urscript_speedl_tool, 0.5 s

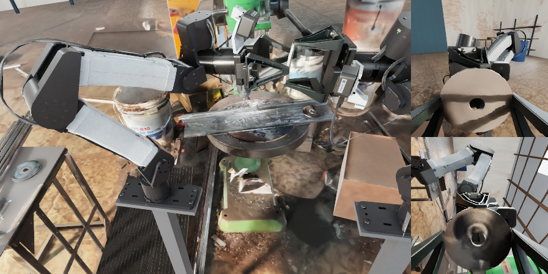R 148 238 506, -99 -13 4, 13 -99 -5, 82. L 131 234 517, 92 -6 -39, -39 -3 -92, 80. Camera 1065, -7 61 79, 99 11 0

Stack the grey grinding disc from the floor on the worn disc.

speedl(in_tool([0.003, 0.004, 0.000, 0.00, 0.00, -0.01]), a=5) # right
rq_move(1) # right
speedl(in_tool([0.000, 0.001, 0.001, -0.01, 0.00, -0.01]), a=5) # left
rq_move(82) # left
